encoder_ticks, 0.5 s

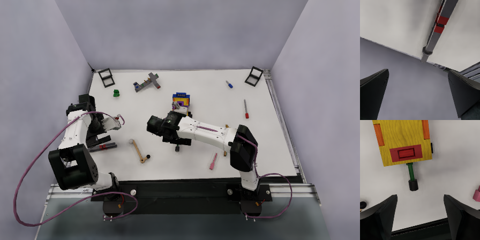R joints 65 112 99 -75 32 74, 211 7 131, 50 -18 -85, -19 -98 9, 72. L joints 15 81 61 -62 -7 81, 233 425 114, 10 16 -98, -90 -40 -16, 93. Camera -184 -1 961, 51 1 -86, 0 -100 -1
2793,3320,3180,1197,2407,2885,72,2213,2971,2745,1337,1967,2969,93

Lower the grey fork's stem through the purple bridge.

2853,3247,3035,1201,2484,3006,73,2327,3012,2767,1277,2064,3173,94
